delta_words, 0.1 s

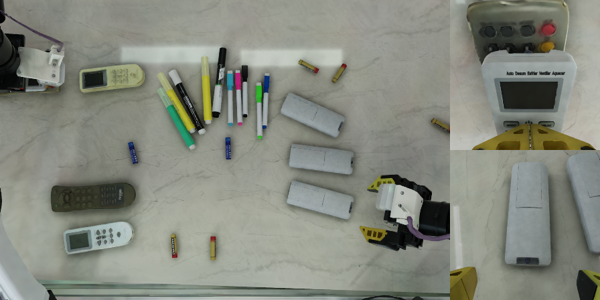R 248 788 49, -74 64 19, 25 1 97, 66. L -410 791 301, -21 98 4, 1 4 -100, 0. Camera 847, -1 98 20, 100 1 0

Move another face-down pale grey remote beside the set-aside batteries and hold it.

R down 2 away 1 tipaway 0 open 1 L right 1 down 30 near 2 tipnear 3
